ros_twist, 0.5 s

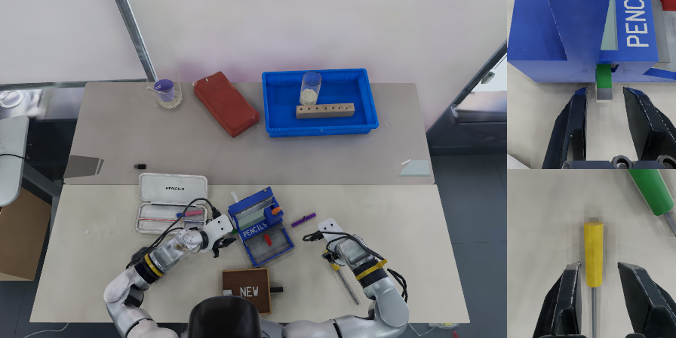R 212 -279 45, 10 3 -100, 40 -91 1, 26. L 292 1 44, 26 -65 -71, -92 -39 2, 26. Camera 36 -45 1039, 42 -3 -91, -7 -100 0

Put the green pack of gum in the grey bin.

right_twist: {linear: {x: -0.064, y: 0.101, z: 0.006}, angular: {x: 0.60, y: -0.38, z: 0.90}}
right_gripper: {position: 0.026}
left_twist: {linear: {x: -0.001, y: 0.000, z: 0.002}, angular: {x: 0.00, y: 0.00, z: 0.00}}
left_gripper: {position: 0.026}
